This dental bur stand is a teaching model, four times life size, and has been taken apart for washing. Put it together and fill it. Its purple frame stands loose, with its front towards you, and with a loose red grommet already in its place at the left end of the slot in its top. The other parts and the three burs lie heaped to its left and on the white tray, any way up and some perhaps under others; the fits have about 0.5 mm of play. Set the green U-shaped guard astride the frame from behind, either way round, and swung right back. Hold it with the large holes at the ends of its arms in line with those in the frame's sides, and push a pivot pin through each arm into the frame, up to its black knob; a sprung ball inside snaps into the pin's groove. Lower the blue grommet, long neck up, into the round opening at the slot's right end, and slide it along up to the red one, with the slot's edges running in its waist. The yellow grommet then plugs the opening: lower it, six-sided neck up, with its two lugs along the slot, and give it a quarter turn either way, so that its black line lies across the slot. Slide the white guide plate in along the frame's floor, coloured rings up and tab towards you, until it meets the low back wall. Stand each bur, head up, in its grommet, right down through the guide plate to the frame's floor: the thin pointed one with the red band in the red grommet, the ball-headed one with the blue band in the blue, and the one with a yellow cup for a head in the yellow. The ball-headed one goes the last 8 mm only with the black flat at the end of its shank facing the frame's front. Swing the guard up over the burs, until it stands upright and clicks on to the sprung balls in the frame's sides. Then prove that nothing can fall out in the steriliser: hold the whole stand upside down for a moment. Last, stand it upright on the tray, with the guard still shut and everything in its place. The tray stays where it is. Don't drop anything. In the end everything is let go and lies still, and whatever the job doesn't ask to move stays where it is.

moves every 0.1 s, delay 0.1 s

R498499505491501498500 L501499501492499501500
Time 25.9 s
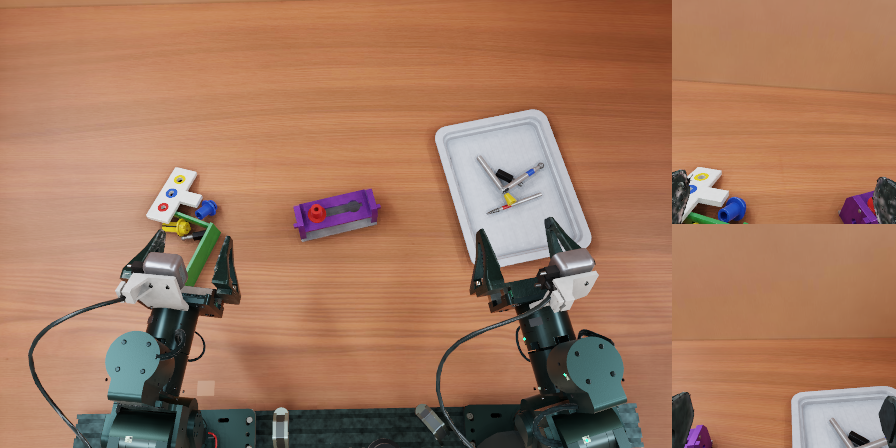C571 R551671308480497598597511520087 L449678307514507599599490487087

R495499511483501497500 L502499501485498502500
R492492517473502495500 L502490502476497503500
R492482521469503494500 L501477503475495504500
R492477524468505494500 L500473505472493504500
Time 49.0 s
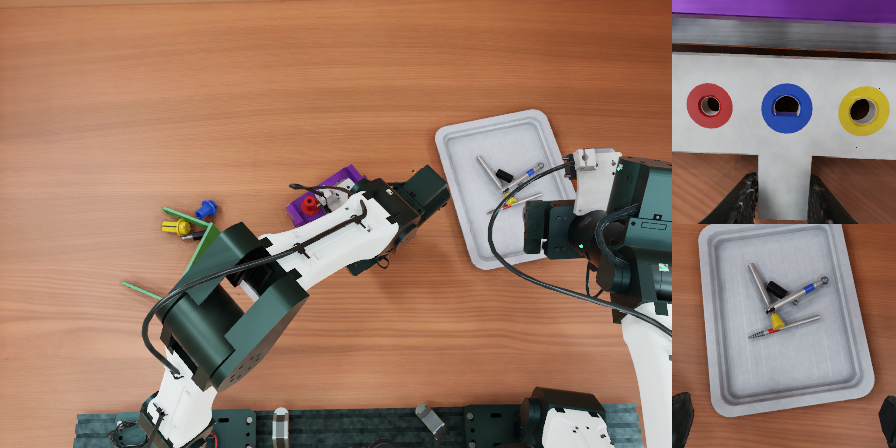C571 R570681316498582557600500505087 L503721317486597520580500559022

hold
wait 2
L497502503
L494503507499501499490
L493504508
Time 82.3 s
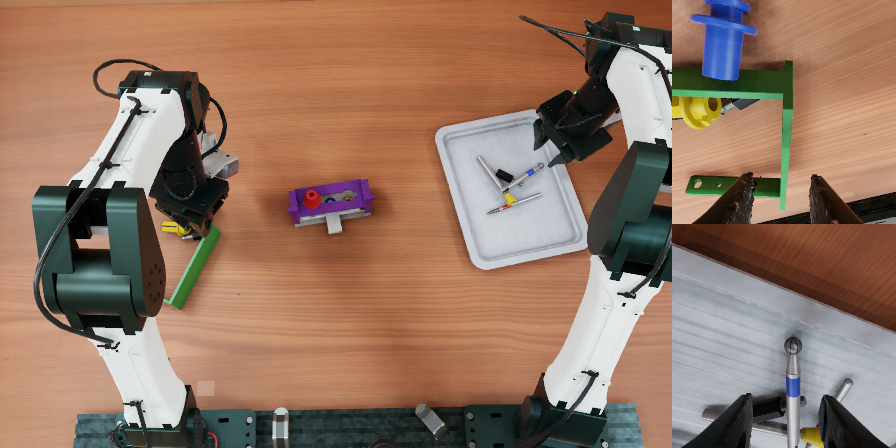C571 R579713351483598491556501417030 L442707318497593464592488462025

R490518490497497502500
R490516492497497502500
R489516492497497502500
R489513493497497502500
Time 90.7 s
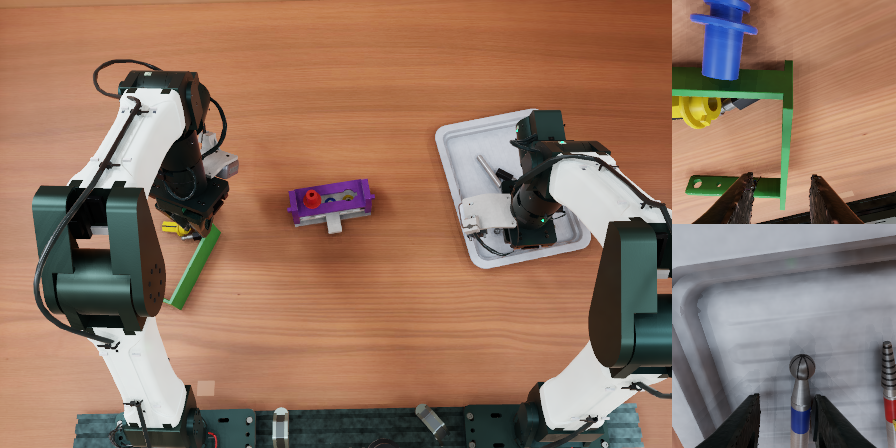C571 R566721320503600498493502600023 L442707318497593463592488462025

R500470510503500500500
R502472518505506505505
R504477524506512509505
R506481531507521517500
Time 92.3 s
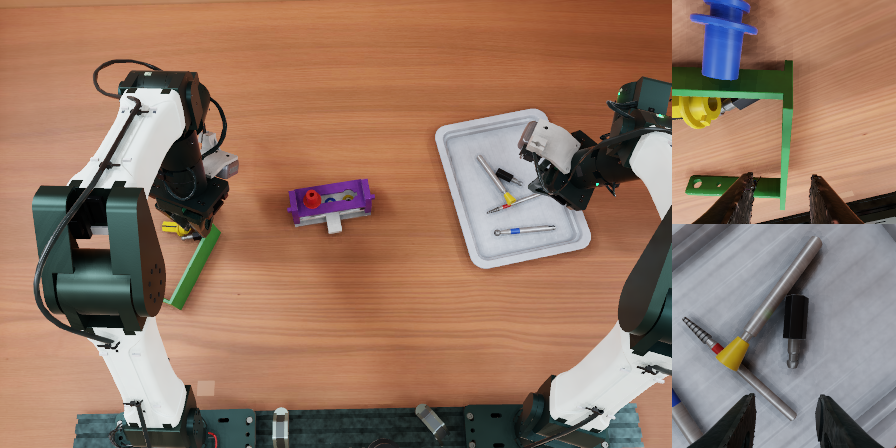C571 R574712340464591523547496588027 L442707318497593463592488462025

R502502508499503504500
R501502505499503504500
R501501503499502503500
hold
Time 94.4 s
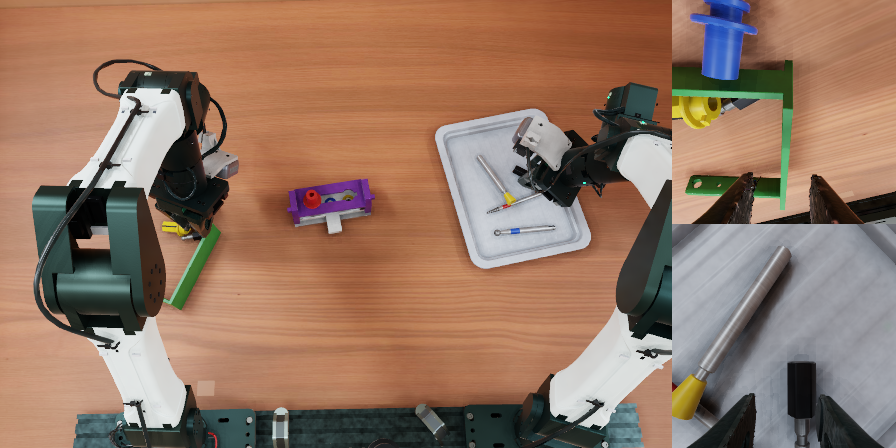C571 R572719345461588528553496585027 L442707318497593463592488462025

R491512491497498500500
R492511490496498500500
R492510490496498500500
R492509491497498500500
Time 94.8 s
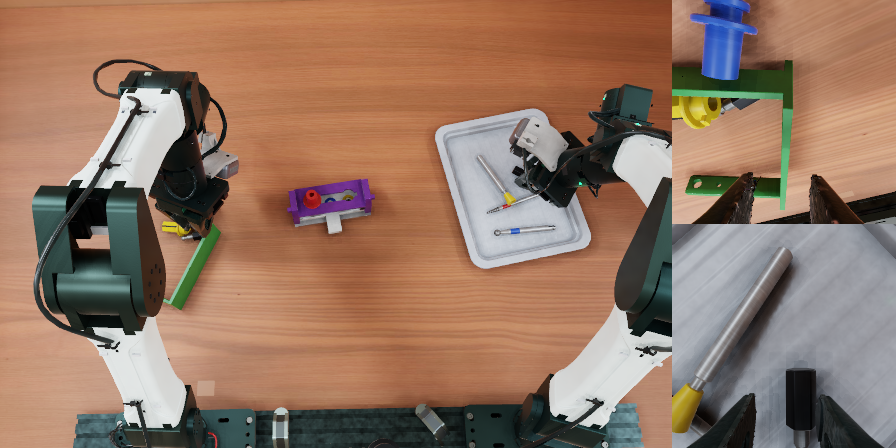C571 R572720345461588528553497585027 L442707318497593463592488462025

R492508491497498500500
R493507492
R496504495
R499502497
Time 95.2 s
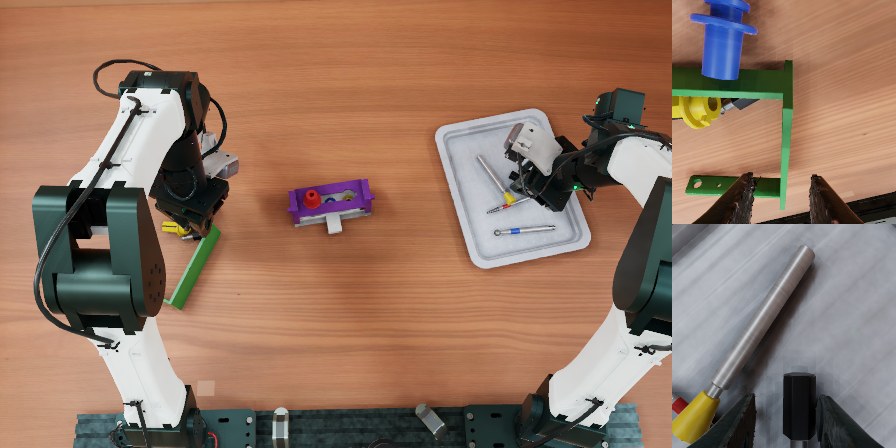C571 R570722344460588525552499586027 L442707318497593463592488462025

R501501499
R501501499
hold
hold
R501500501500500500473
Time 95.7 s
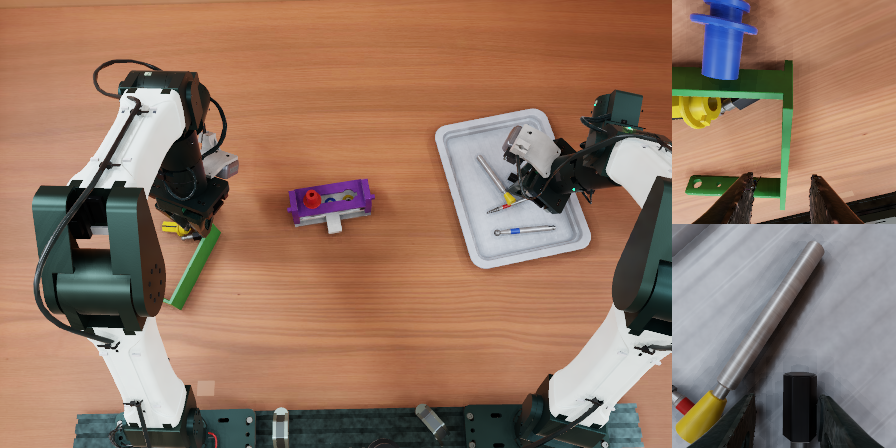C571 R569722343460588524552500586027 L442707318497593463592488462025

R500499501501500500473
R500499501501500500487
R500499501500500500487
R500499501500500500487
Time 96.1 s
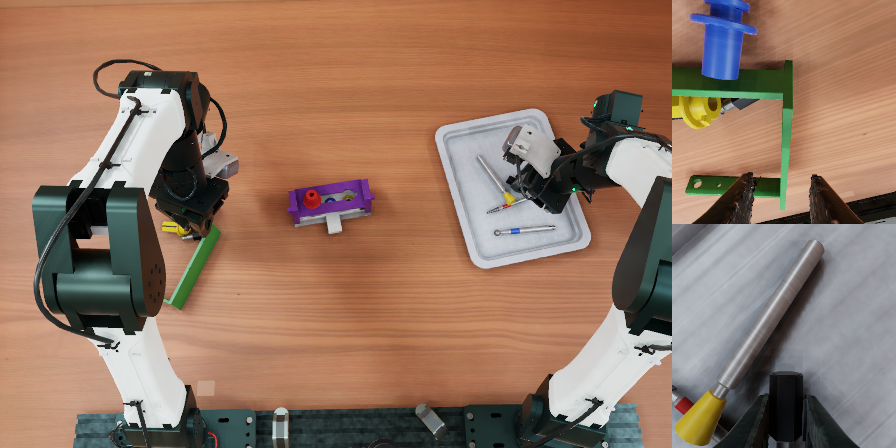C571 R569722343460588524552499586014 L442707318497593463592488462025

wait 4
R500499501501500500515
R500499501501500500515
R500499500500500500512
hold
hold
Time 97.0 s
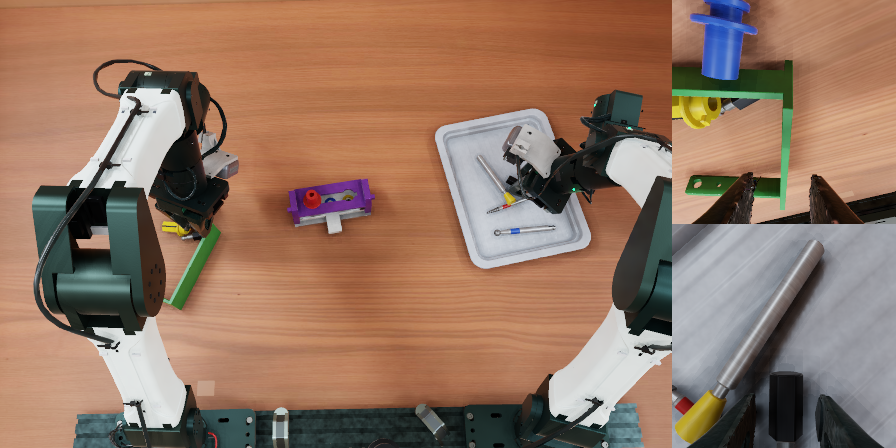C571 R569722343460588524552499586027 L442707318497593463592488462025

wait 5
R504492498
R508485496
R512478496
R514471500504500499500
R517467504507500498500
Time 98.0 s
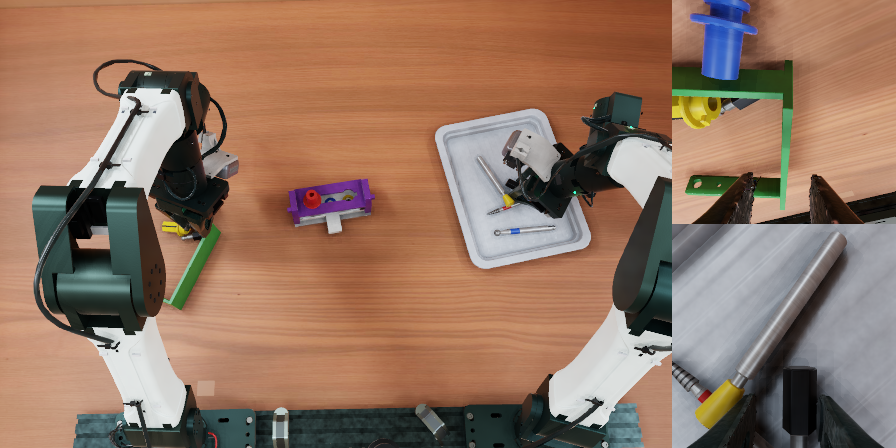C571 R569722339459589519551505586027 L442707318497593463592488462025

R516467506508500498500
R512474507507500498500
R510480507506500499500
R508484507506500499500
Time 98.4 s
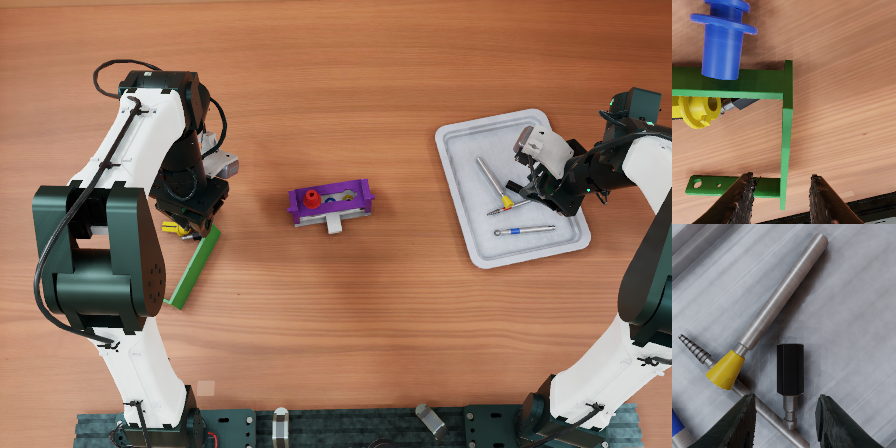C571 R572716339460589521551503586027 L442707318497593463592488462025

R508485507506500499500
R507485507506500499500
R507485507505500499500
R506487506505500499500
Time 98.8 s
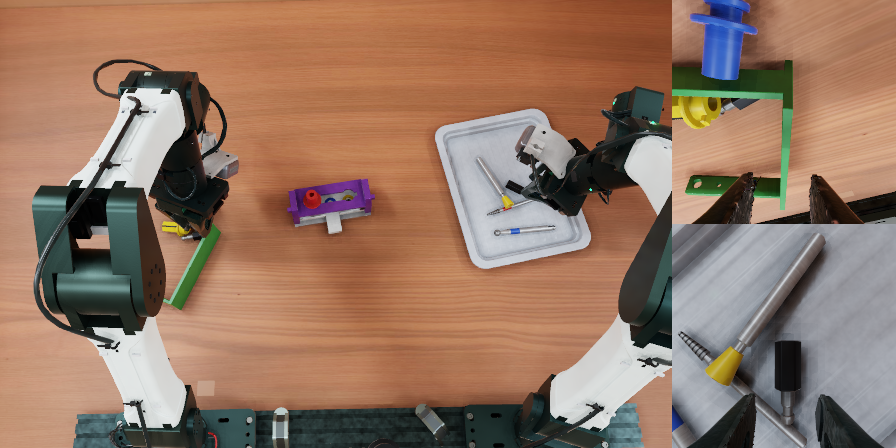C571 R573715339460589522551502586027 L442707318497593463592488462025

R503491504503500500500
R500496501
hold
hold
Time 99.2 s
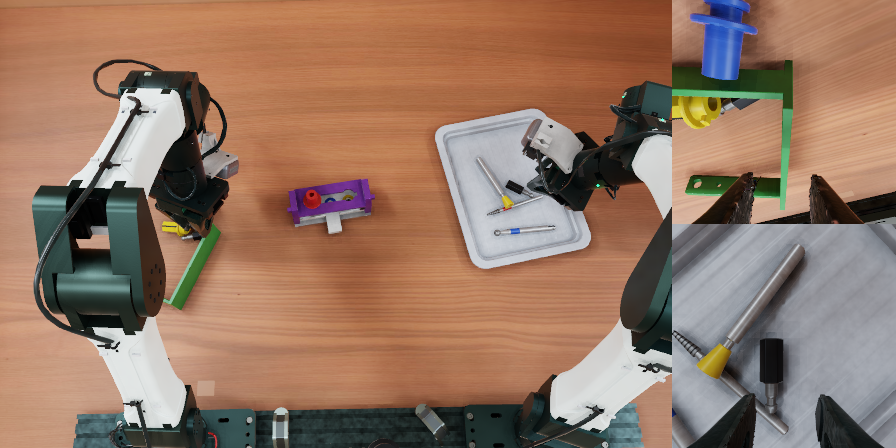C571 R574713341461588525551498586027 L442707318497593463592488462025

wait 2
R501502498503500506507
R502503496506499512507
R501505493505499511500
R497509490506498513500
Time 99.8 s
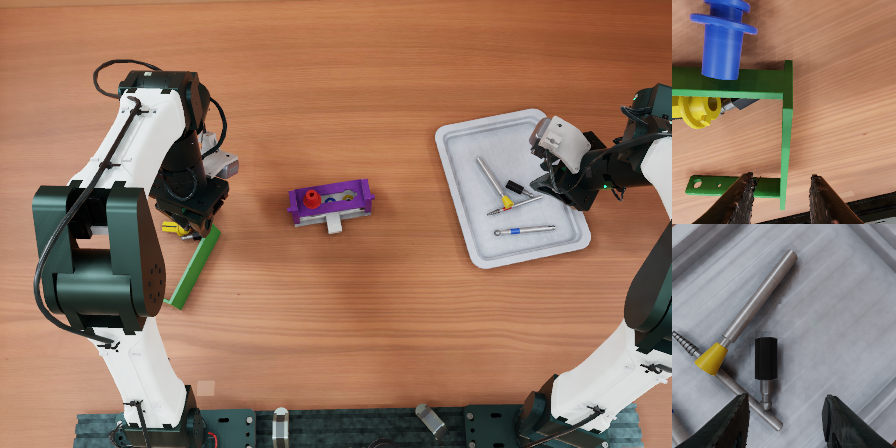C571 R576711341456585529552498585034 L442707318497593463592488462025

R493511487506497515500
R494511487505497514500
R494510488504497513500
R492512489504497512500
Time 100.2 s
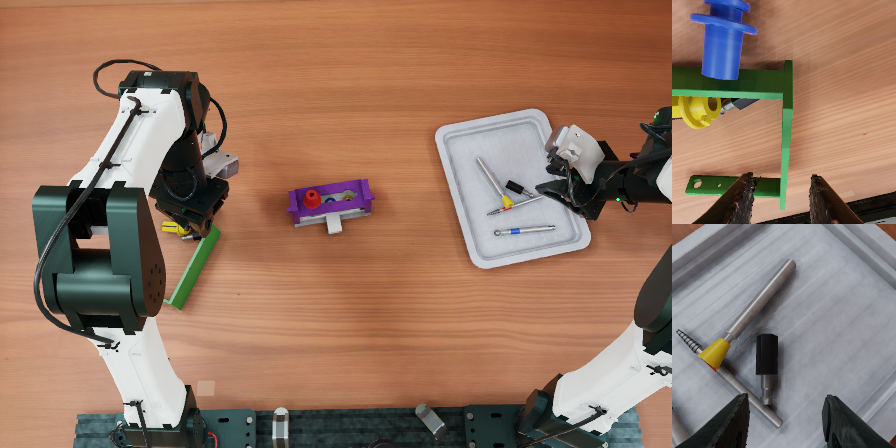C571 R577711340446576536552496585034 L442707318497593463592488462025

R492514489501498510500
R492515490499499507500
R492516491497499505500
R492517490496499504500
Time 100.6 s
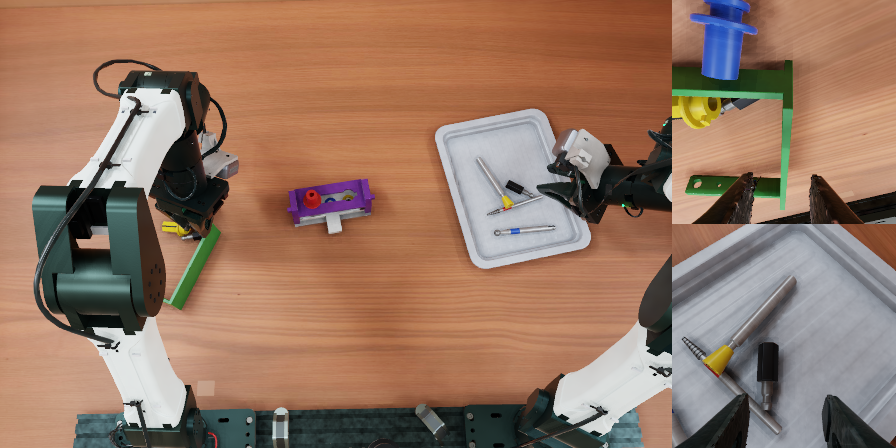C571 R576710340441571540551494586034 L442707318497593463592488462025

R493517490495499504500
R493518490495500504500
R495515492495500503500
R497509495497500501500
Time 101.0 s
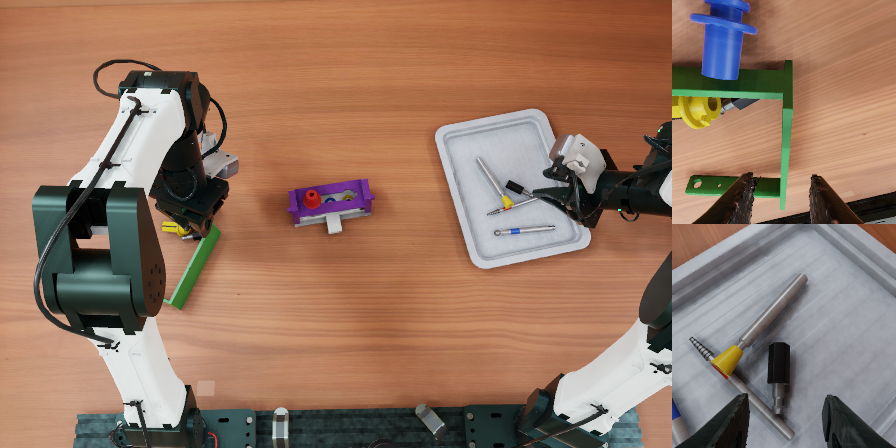C571 R575712338439570538550497586034 L442707318497593463592488462025

R499503499
R499502499
hold
hold
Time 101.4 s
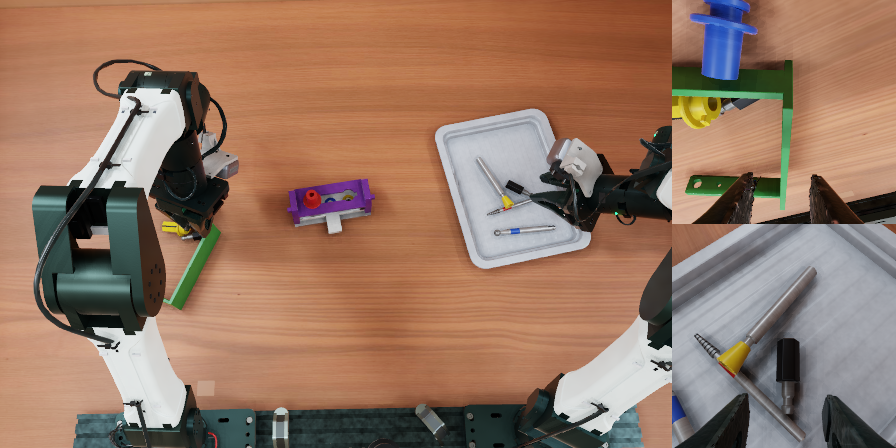C571 R575714337439570537550499586034 L442707318497593463592488462025

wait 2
R495506503500500502500
R491510506501499503500
R492509503500499504500
R489506502499499504500
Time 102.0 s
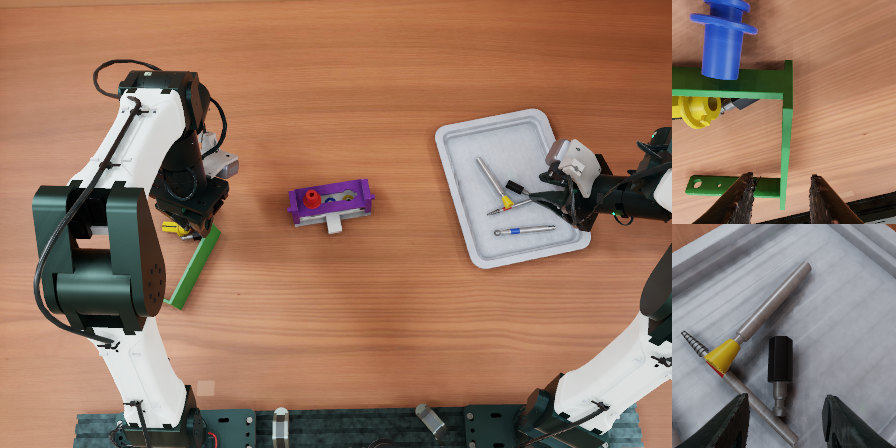C571 R575716338439569538550498586034 L442707318497593463592488462025

R489504504
R488505505
R488506503
R490504502
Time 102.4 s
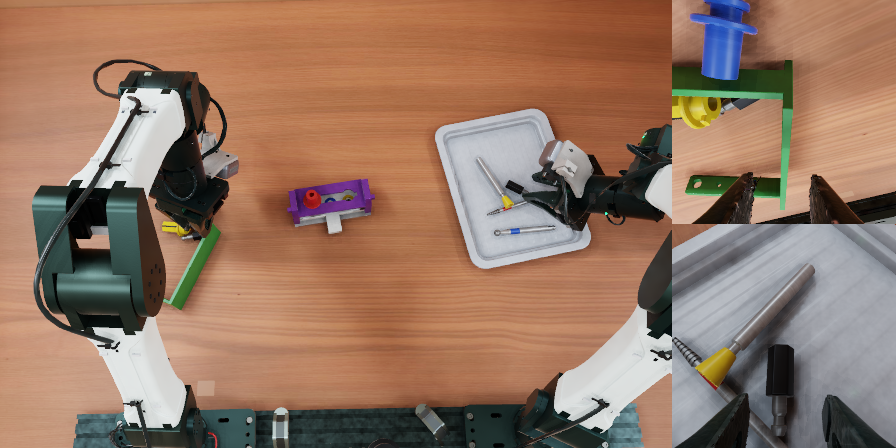C571 R573718339438568538550497587034 L442707318497593463592488462025

R491503502
R491504503
R491504502
R490504502
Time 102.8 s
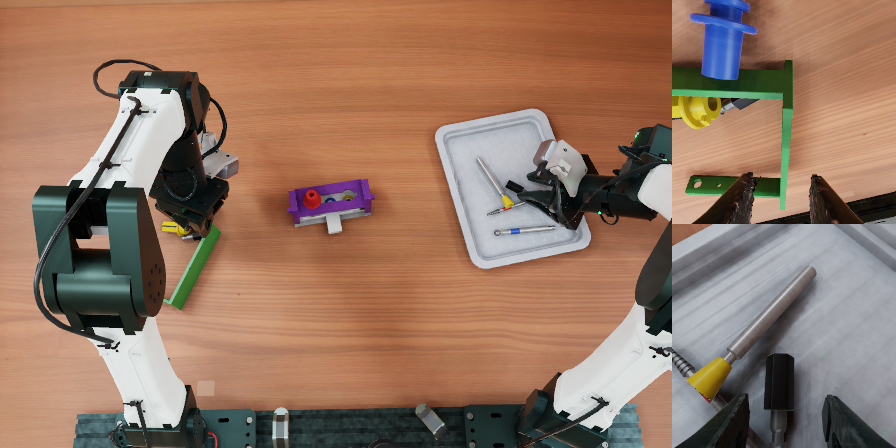C571 R571720340437568538550497587034 L442707318497593463592488462025

R490504502
R491503502
R493502500
R495501500
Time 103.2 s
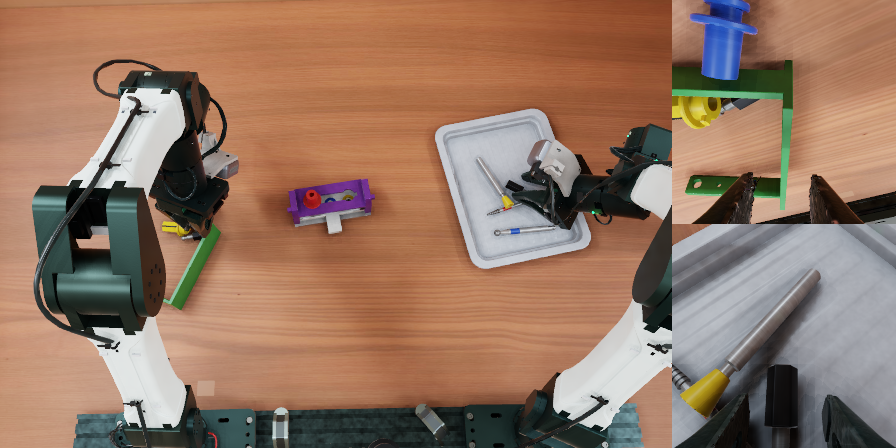C571 R570721341437568538550498587034 L442707318497593463592488462025

R495501500
R495501500
R495501500
R496500500
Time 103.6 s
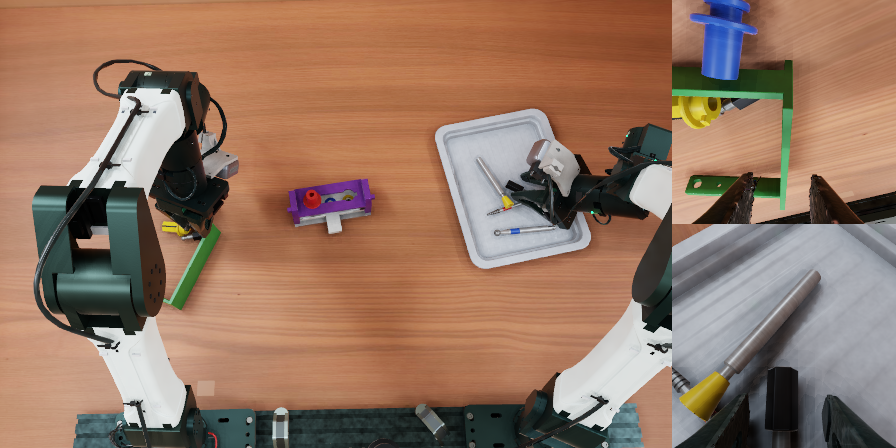C571 R569721341437568538550498587034 L442707318497593463592488462025

R498500500
hold
hold
hold
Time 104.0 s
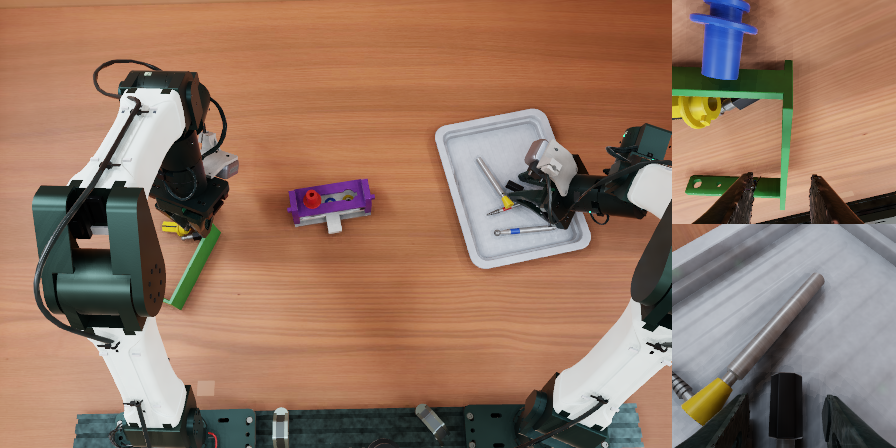C571 R569721341436568537550499587034 L442707318497593463592488462025

R500500500500500499466
R500500500500500499466
R500500500500500499487
R501500500500500499487
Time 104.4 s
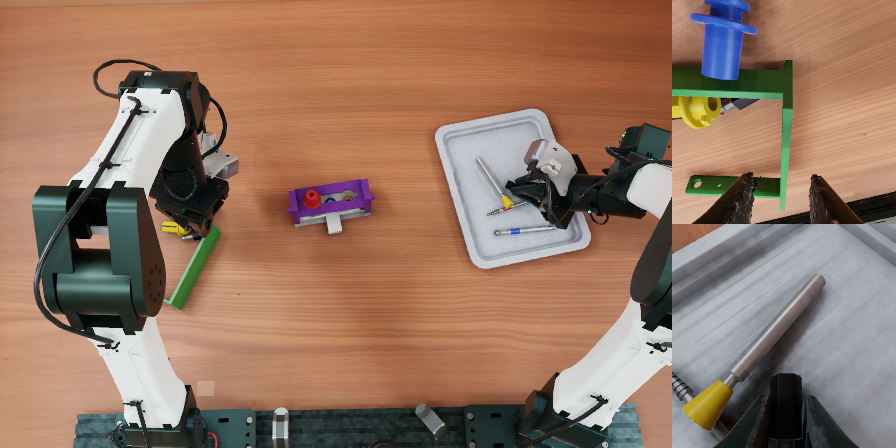C571 R568721341436568537550500587014 L442707318497593463592488462025

R501500500500500499487
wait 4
R500496500
R500492500
R500480500
R500467501
R503463515503492497490
R506462531505485495490
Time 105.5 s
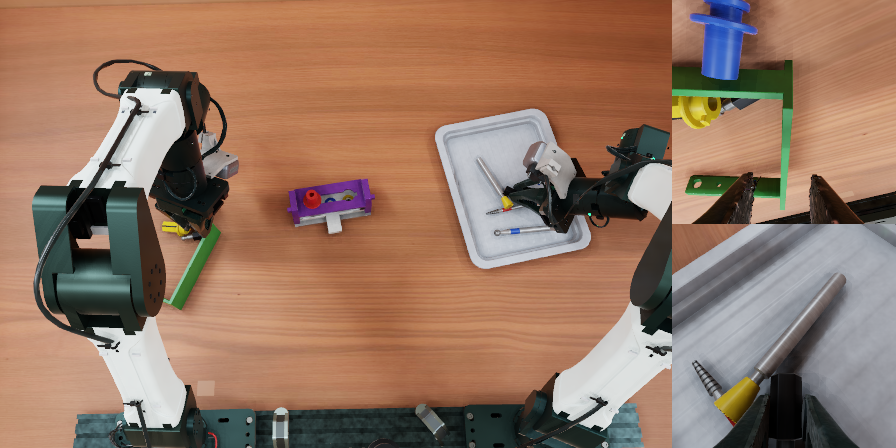C571 R567719338435569531549507587014 L442707318497593463592488462025

R507475544509474493490
R503497542507466493490
R500511533508465495490
R500513526511468496490
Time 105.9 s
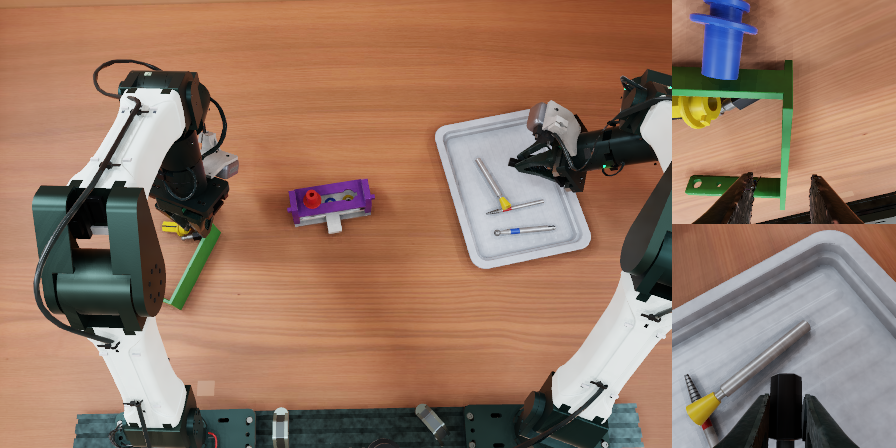C571 R567712348431571512528511595014 L442707318497593463592488462025

R502513518512477497490
R504515514512485497490
R503517508509491498490
R502518506506495499490
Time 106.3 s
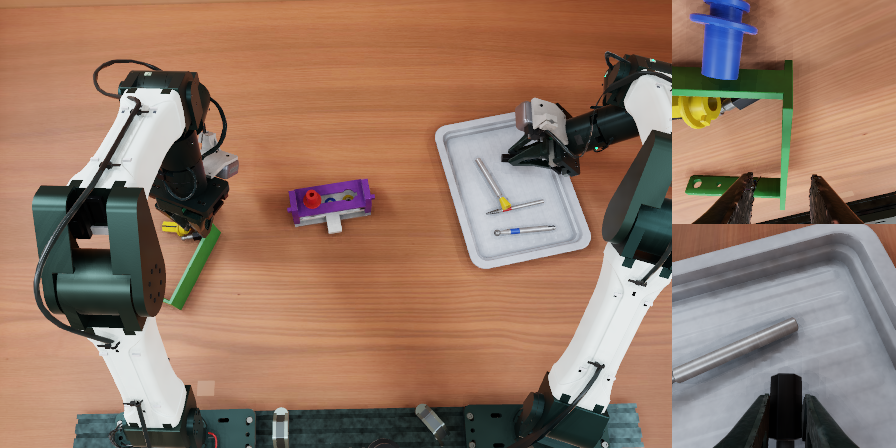C571 R567718352430572501507505600014 L442707318497593463592488462025

R502512505504496500490
R500507502502497500490
R500503503502498500490
R501502503
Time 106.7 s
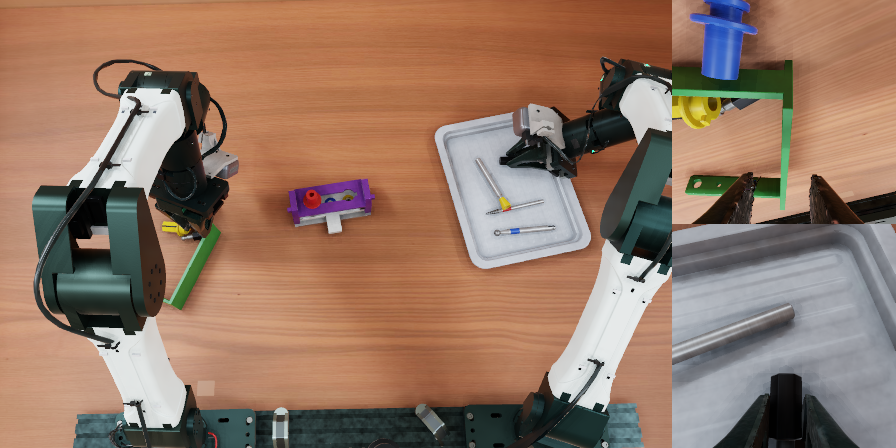C571 R567721353431572502505502600014 L442707318497593463592488462025

R501502503
R501502503
R501502503
R501502502
hold
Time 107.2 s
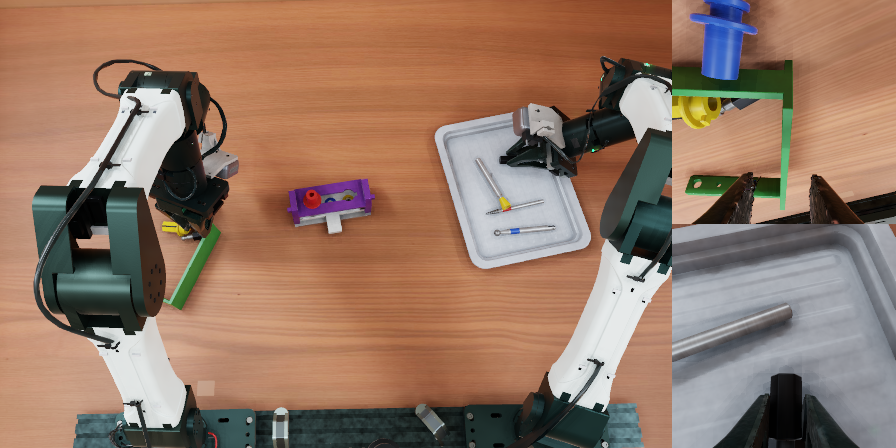C571 R567721354431572502504501600014 L442707318497593463592488462025

hold
hold
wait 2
R501501500500500500516
R501501500500500500516
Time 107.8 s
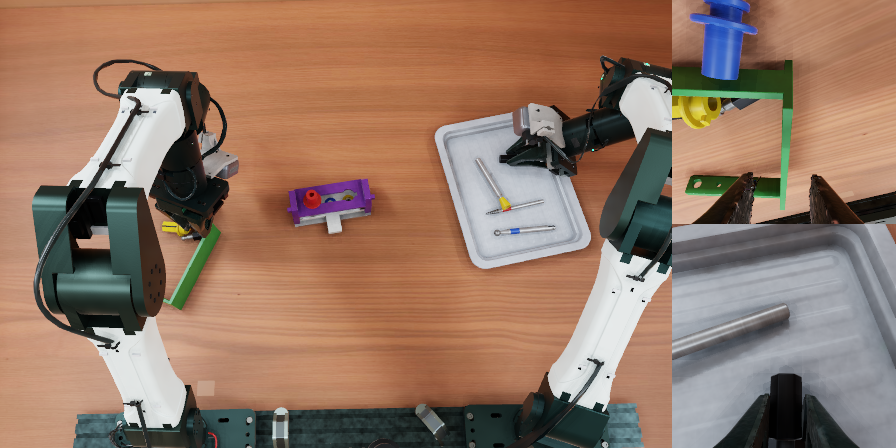C571 R567721354430572502503500600016 L442707318497593463592488462025

R500501499500500500512
R500498500
R500498500
R500498500
R500498500
R500498500
R504495499
R508491499
R510489499
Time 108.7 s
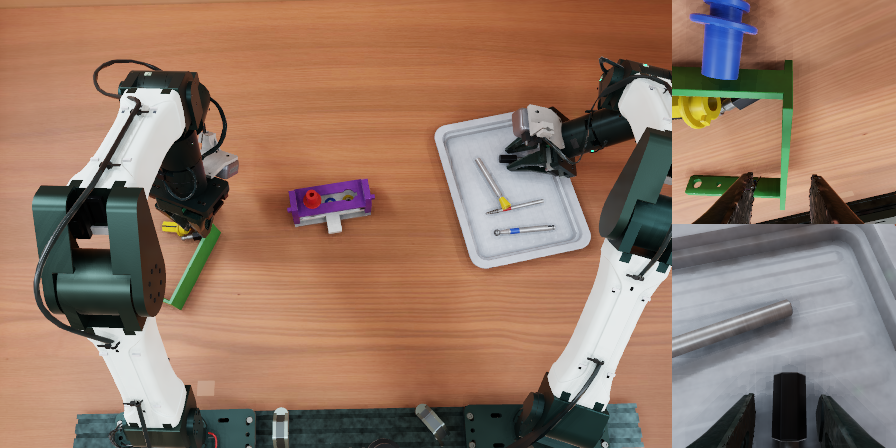C571 R567722353430572501503501600028 L442707318497593463592488462025

R511486501
R517481502
R522477503
R517480504495506497506
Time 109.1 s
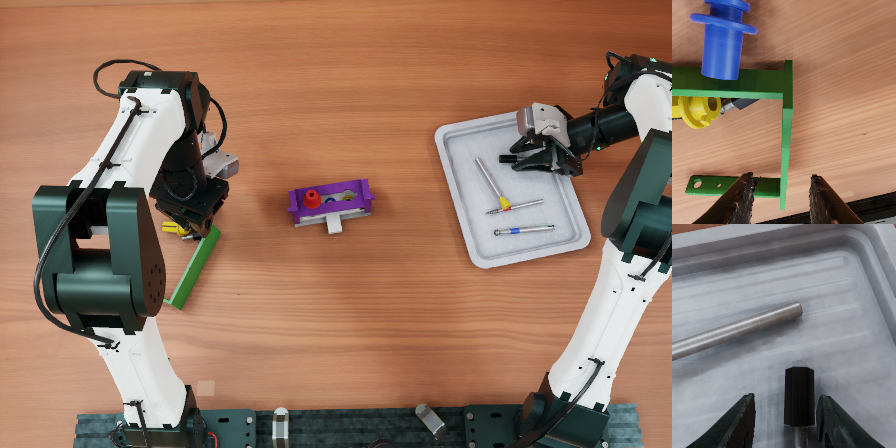C571 R569718352431572499502502600028 L442707318497593463592488462025

R508485504488510494506
R500491501476518490500
R497493500468525486500
R494494500465531483500
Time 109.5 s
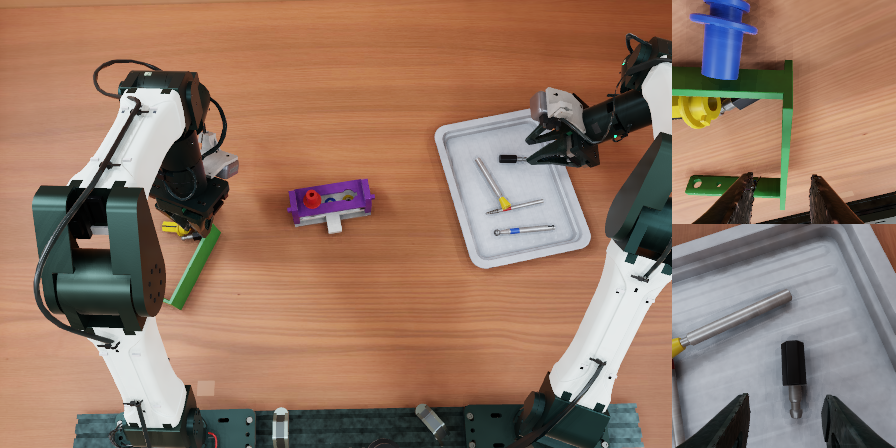C571 R573713353436577497512514598033 L442707318497593463592488462025

R494495500464535480500
R497496499466538478500
R499496499468540476500
R499497499470542475500
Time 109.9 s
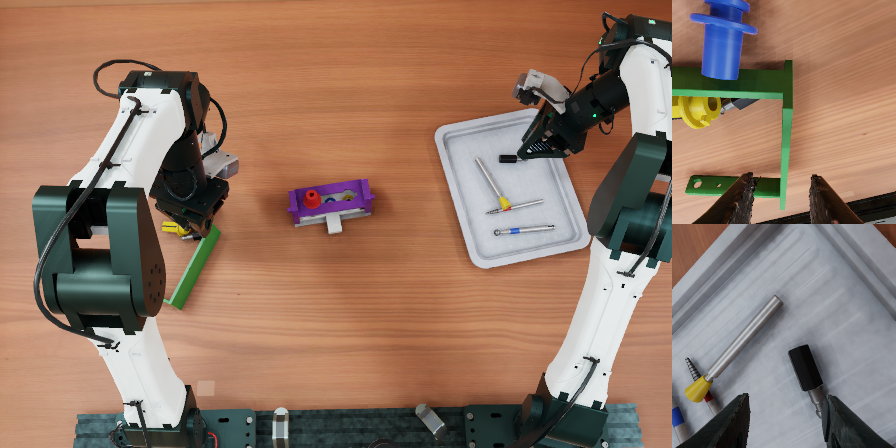C571 R570711353450586487544538582033 L442707318497593463592488462025

R499496499473543473500
R499497500477545472500
R499497500480546472500
R500496500484547471500
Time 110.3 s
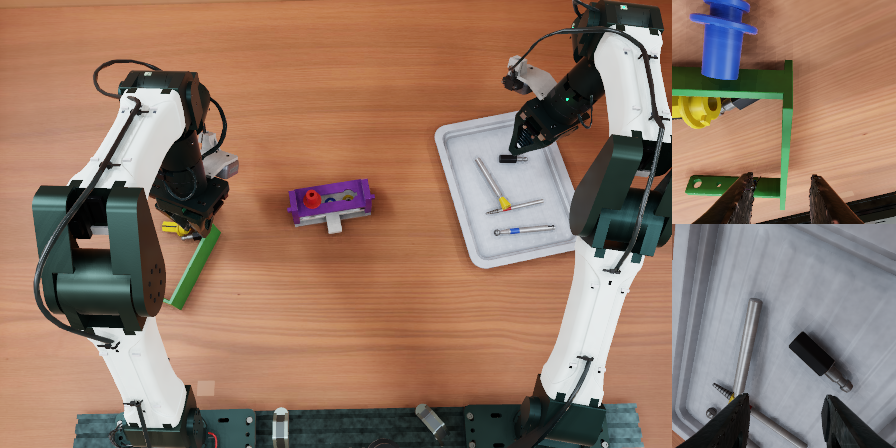C571 R568711353470593479583536543033 L442707318497593463592488462025

R500494502487548470500
R501494502491548470500
R501493502495549469500
R501494502498549469500
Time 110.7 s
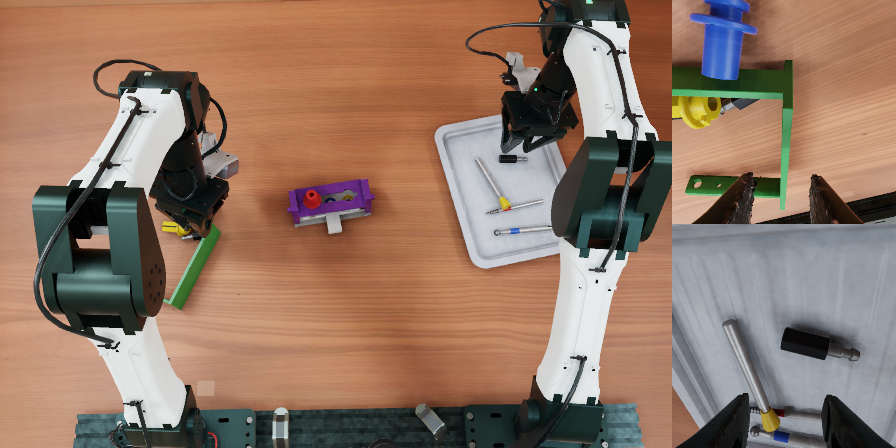C571 R566711353489596476599512500033 L442707318497593463592488462025

R501493500501550469500
R501492500505550470500
R502490499509550470500
R503486500513549471500
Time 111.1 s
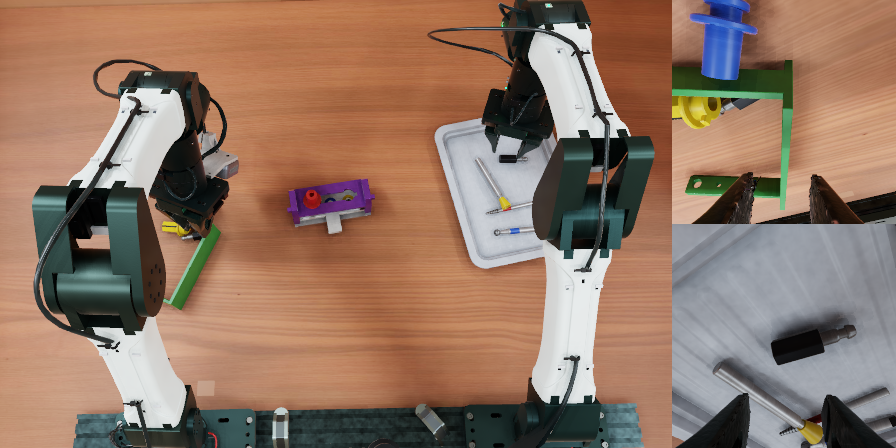C571 R564714353505597476592486463033 L442707318497593463592488462025

R503482501517549471500
R503481502521548472500
R503482502524548473500
R503483502526547474500
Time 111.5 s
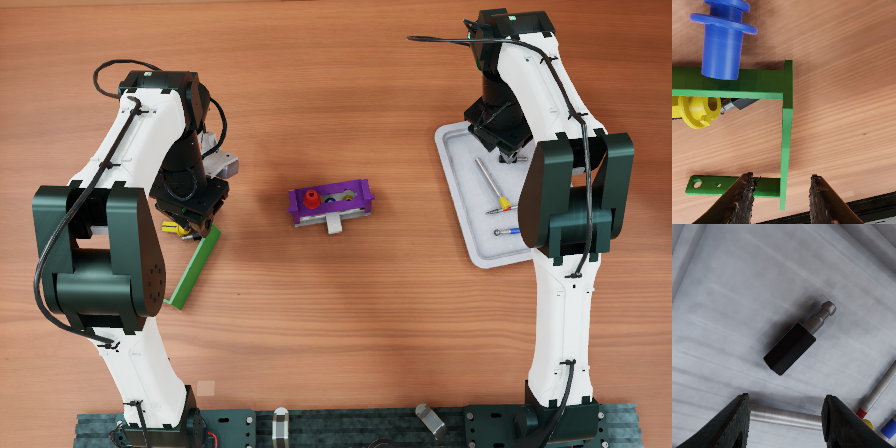C571 R562716353523596482561471426033 L442707318497593463592488462025

R503483502528546475500
R504483502529541479500
R504483502528536481500
R506481502524529485500
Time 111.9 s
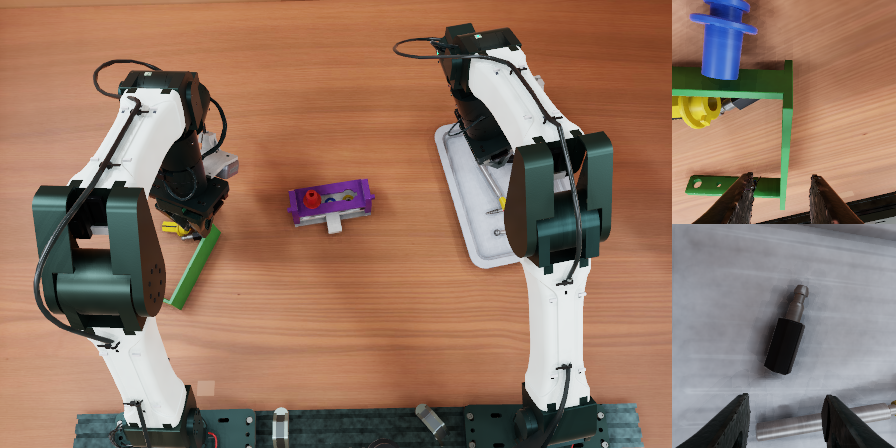C571 R560717353539592490522480404033 L442707318497593463592488462025

R506481503521523488500
R506481503516515492500
R505480502511509495500
R505479502508505497500
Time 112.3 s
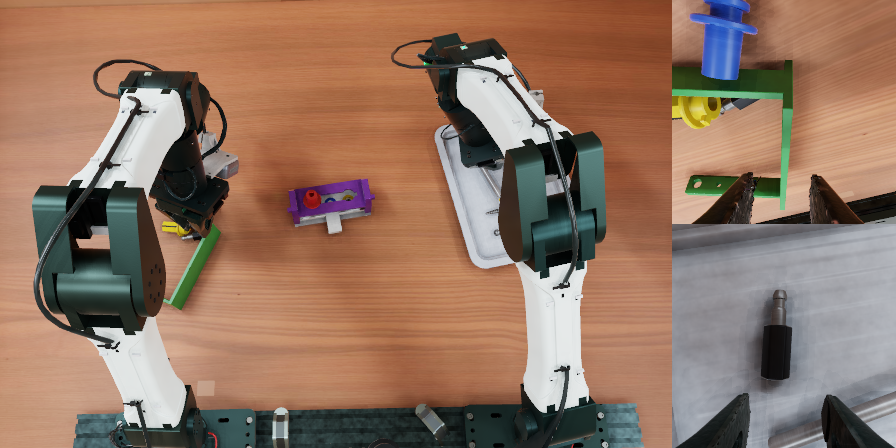C571 R561718353546588494501493400033 L442707318497593463592488462025

R504479503507504497500
R503480503507503497500
R503480504507502498500
R502483503505501498500
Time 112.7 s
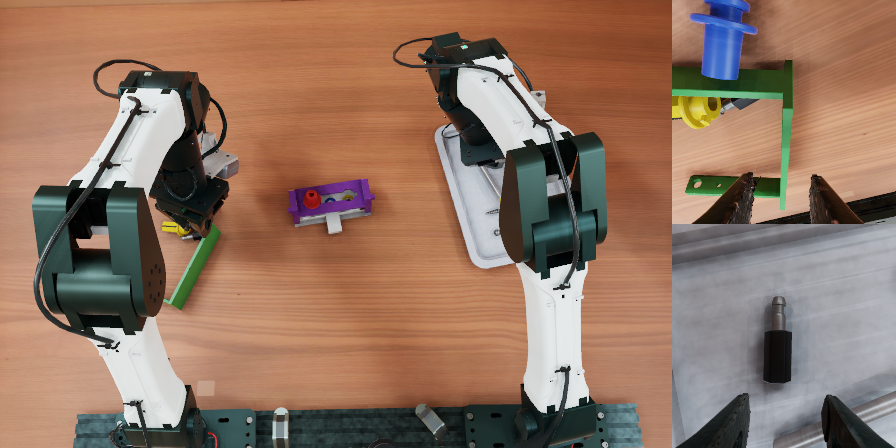C571 R562716354548588496498496400033 L442707318497593463592488462025

R501489501503500499500
R500498500
R500502498
R500502498
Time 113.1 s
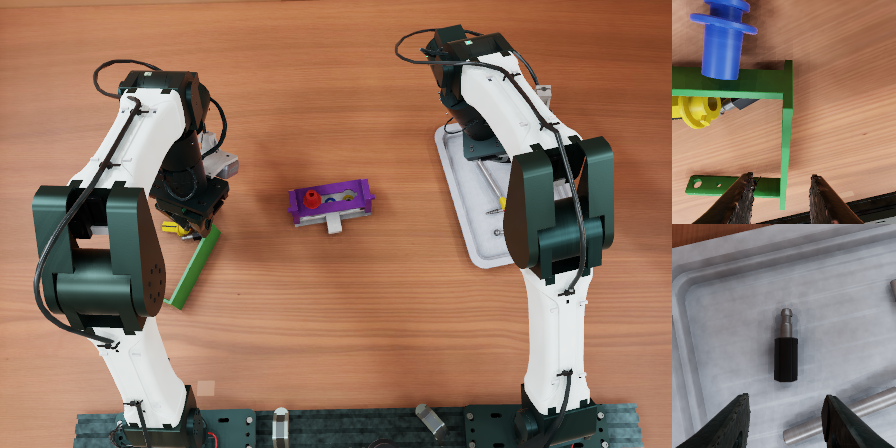C571 R562713354549587499497500400033 L442707318497593463592488462025

hold
hold
hold
R503506501499500500500
R507512502499500499500
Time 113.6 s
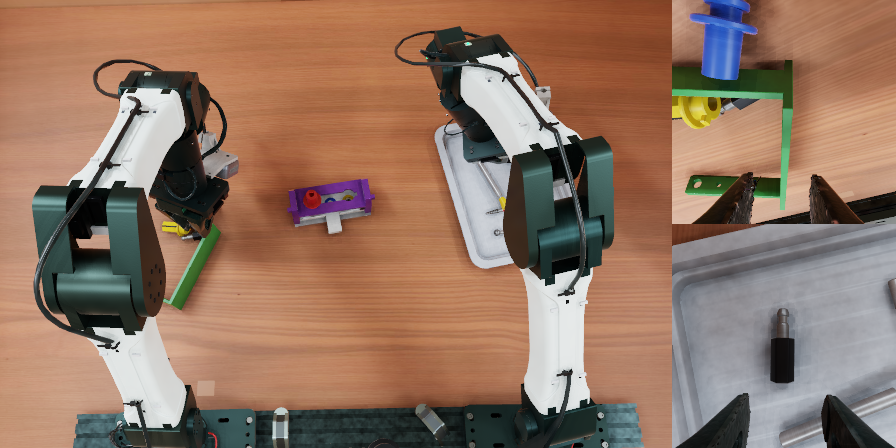C571 R562713354549587499497500400033 L442707318497593463592488462025

R507512501
R510515499
R510517498497500499500
R509515498497500499500
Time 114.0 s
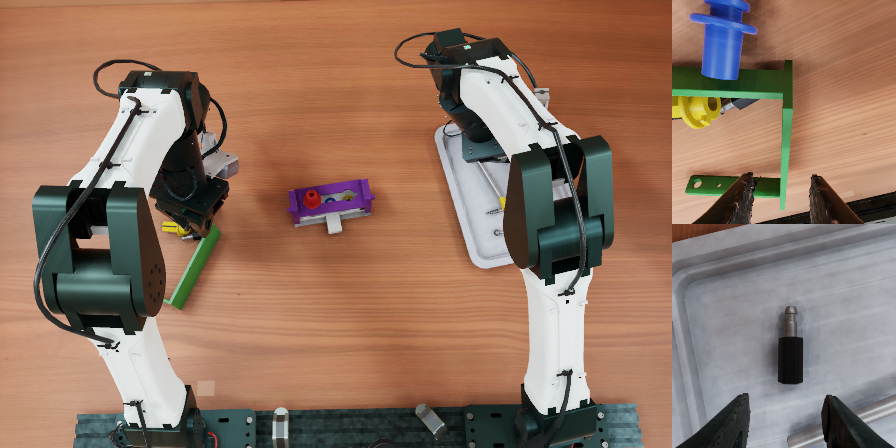C571 R562715355549587501497503400033 L442707318497593463592488462025

R511515497496500499500
R512515498496500499500
R513516497496500499500
R514518497496500499500
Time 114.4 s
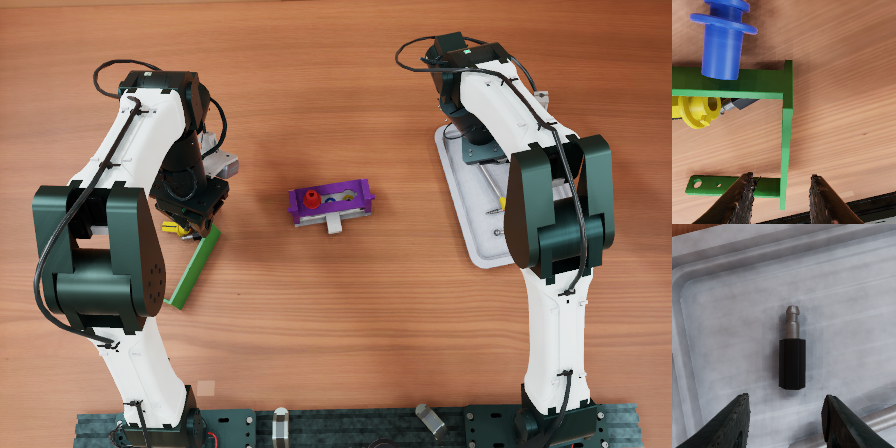C571 R563717355549587502497503400033 L442707318497593463592488462025

R513518496495500499500
R513517496495500499500
R511516497495499499500
R510515496495499499500
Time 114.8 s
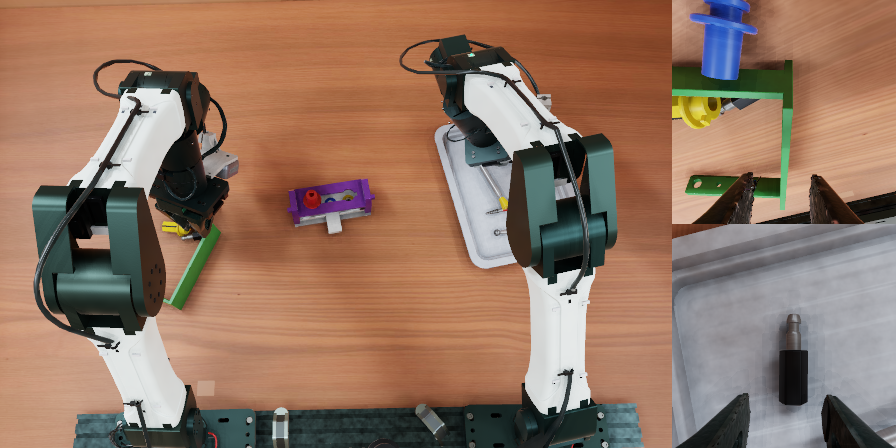C571 R564719355549587502497504400033 L442707318497593463592488462025

R509514496495499499500
R509513496495500499500
R509512497495500499500
R509512497496500499500
